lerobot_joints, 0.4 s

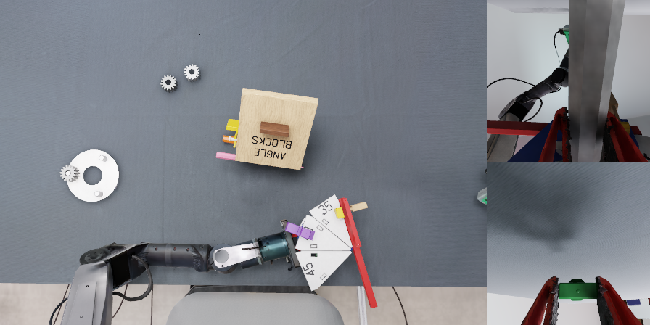R joints 3 94 -74 -63 -43 -87, 371 -640 57, 50 -32 -80, 55 83 1, 25. L joints 22 161 -67 141 16 104, 208 -166 103, 24 -97 0, 97 24 0, 24. Camera 279 0 995, 11 1 -99, -2 -100 -1
{"right_j1.pos": 3.3, "right_j2.pos": 93.8, "right_j3.pos": -73.9, "right_j4.pos": -63.2, "right_j5.pos": -43.4, "right_j6.pos": -86.9, "right_grip.pos": 26, "left_j1.pos": 22.2, "left_j2.pos": 161.4, "left_j3.pos": -67.2, "left_j4.pos": 141.4, "left_j5.pos": 16.5, "left_j6.pos": 104.1, "left_grip.pos": 24}

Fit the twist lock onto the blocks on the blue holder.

{"right_j1.pos": 10.0, "right_j2.pos": 98.8, "right_j3.pos": -70.1, "right_j4.pos": -50.4, "right_j5.pos": -49.7, "right_j6.pos": -85.3, "right_grip.pos": 0, "left_j1.pos": 22.2, "left_j2.pos": 161.4, "left_j3.pos": -67.2, "left_j4.pos": 141.4, "left_j5.pos": 16.5, "left_j6.pos": 104.1, "left_grip.pos": 0}
